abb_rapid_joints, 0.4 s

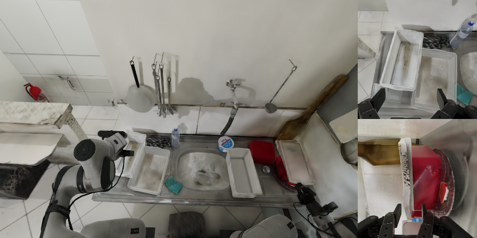R joints 28 -79 -119 -133 19 145 -41, 313 -718 88, 97 18 -14, -14 -3 -99, 40. L joints 7 -64 3 -163 -2 126 10, 346 348 388, 46 -1 -89, -1 -100 0, 89. Camera -75 52 1162, 65 1 -76, 2 -100 1
T_ROB_R: MoveAbsJ [28.3,-79.0,-119.1,-132.7,18.7,145.4,-41.3], vmax, fine, tool0;
T_ROB_R: g_MoveTo 40.3;
T_ROB_L: MoveAbsJ [7.1,-63.8,2.7,-163.3,-2.4,126.4,9.7], vmax, fine, tool0;
T_ROB_L: g_MoveTo 89.2;

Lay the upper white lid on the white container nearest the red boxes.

T_ROB_R: MoveAbsJ [27.6,-80.4,-118.2,-132.9,19.6,145.2,-41.2], vmax, fine, tool0;
T_ROB_R: g_MoveTo 40.2;
